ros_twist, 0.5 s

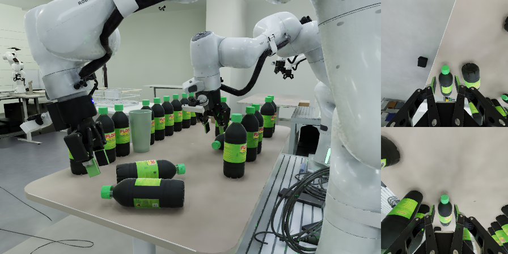R 421 78 93, -5 -26 -97, 98 -18 0, 57. L 529 549 95, -24 -11 -96, 41 -91 0, 56. Camera 98 962 315, 42 -88 -22, -90 -43 1

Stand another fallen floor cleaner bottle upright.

right_twist: {linear: {x: -0.004, y: -0.013, z: -0.057}, angular: {x: -0.01, y: 0.00, z: 0.02}}
right_gripper: {position: 0.056}
left_twist: {linear: {x: -0.011, y: -0.004, z: -0.059}, angular: {x: 0.00, y: -0.01, z: -0.01}}
left_gripper: {position: 0.056}
